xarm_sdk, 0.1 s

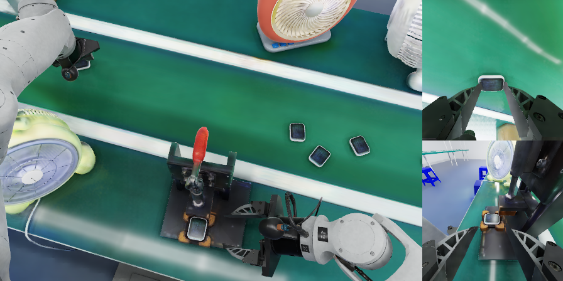R 229 4 87, -7 83 -55, 100 9 0, 60. L 565 501 15, 31 17 -93, -50 87 -1, 45. Camera 113 7 823, 37 10 -92, 27 -96 0
right.set_servo_cartesian([228.6, 3.9, 86.8, 179.7, -56.9, 95.4])
right.set_gripper_position(619)
left.set_servo_cartesian([564.8, 500.6, 14.7, -179.5, 21.0, -150.0])
left.set_gripper_position(469)

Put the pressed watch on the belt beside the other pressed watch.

right.set_servo_cartesian([225.8, 35.6, 63.7, 179.9, -55.4, 94.8])
right.set_gripper_position(626)
left.set_servo_cartesian([564.8, 500.5, 14.8, -179.5, 21.0, -150.0])
left.set_gripper_position(362)
